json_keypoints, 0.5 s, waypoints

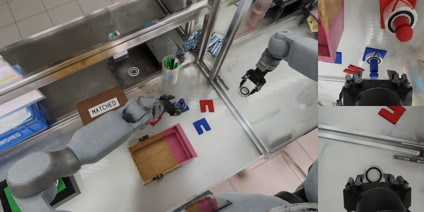R 416 -504 15, -7 24 -97, 96 26 -1, 52. L 475 -172 66, 18 -68 -71, 96 27 -1, 64. Camera 129 85 988, 37 -17 -91, -42 -91 0
{"right": {"points": [425.2, -533.1, 131.0, 381.6, -513.2, 15.3, 450.9, -494.3, 14.8]}, "left": {"points": [453.0, -90.9, 151.0, 515.8, -161.2, 65.5, 434.5, -183.7, 66.0]}}

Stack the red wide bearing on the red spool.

{"right": {"points": [420.7, -473.1, 175.7, 389.0, -446.5, 59.2, 448.5, -448.9, 57.7]}, "left": {"points": [431.3, 24.1, 195.0, 493.8, -46.9, 110.0, 412.3, -68.8, 110.2]}}
